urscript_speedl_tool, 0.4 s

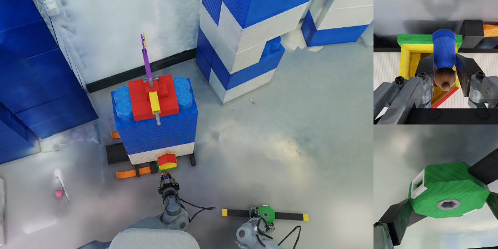R 380 1513 213, 42 82 38, -67 0 74, 82. L -67 1490 388, -17 64 75, -97 1 -23, 24. Camera 1570, 2 92 40, 100 -2 0

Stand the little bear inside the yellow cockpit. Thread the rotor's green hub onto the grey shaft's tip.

speedl(in_tool([0.000, 0.000, 0.000, 0.00, 0.00, 0.00]), a=5) # right
rq_move(79) # right
speedl(in_tool([0.000, -0.029, 0.008, 0.02, -0.05, 0.04]), a=5) # left
rq_move(226) # left
